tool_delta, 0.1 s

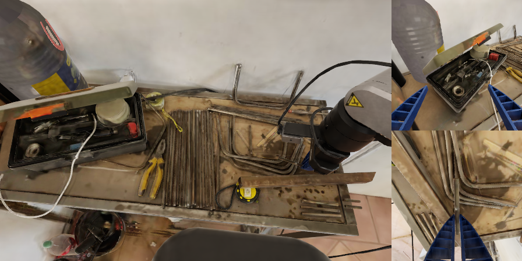R 298 550 198, -4 100 -5, 37 6 93, 7. L -496 415 162, 52 26 81, 84 1 -54, 102. Camera 622, 0 87 49, 100 0 0

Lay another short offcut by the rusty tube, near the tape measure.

R508455494499500486493
